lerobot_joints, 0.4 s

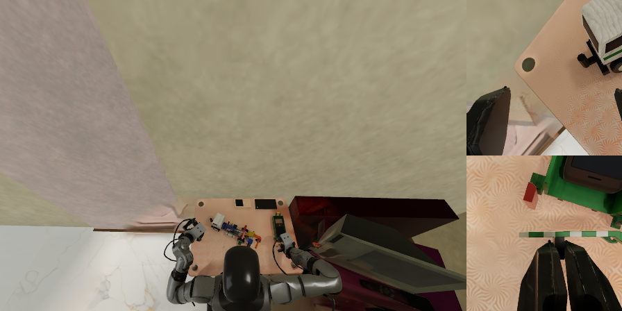R joints -35 -94 73 -21 87 10 -8, 217 -243 44, 46 18 -87, 35 -94 -1, 6. L joints -3 44 24 -49 15 56 -63, 275 216 176, 77 -27 -57, -58 -66 -47, 70. Camera -55 50 1145, 64 0 -77, 2 -100 2
{"right_j1.pos": -35.2, "right_j2.pos": -93.9, "right_j3.pos": 73.3, "right_j4.pos": -21.4, "right_j5.pos": 86.8, "right_j6.pos": 10.1, "right_j7.pos": -8.2, "right_grip.pos": 7, "left_j1.pos": -2.7, "left_j2.pos": 44.0, "left_j3.pos": 23.8, "left_j4.pos": -49.4, "left_j5.pos": 15.3, "left_j6.pos": 56.3, "left_j7.pos": -63.1, "left_grip.pos": 88}

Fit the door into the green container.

{"right_j1.pos": -35.3, "right_j2.pos": -94.0, "right_j3.pos": 73.1, "right_j4.pos": -20.7, "right_j5.pos": 87.1, "right_j6.pos": 10.3, "right_j7.pos": -8.5, "right_grip.pos": 0, "left_j1.pos": -2.7, "left_j2.pos": 44.0, "left_j3.pos": 23.8, "left_j4.pos": -49.5, "left_j5.pos": 15.3, "left_j6.pos": 56.3, "left_j7.pos": -63.1, "left_grip.pos": 89}
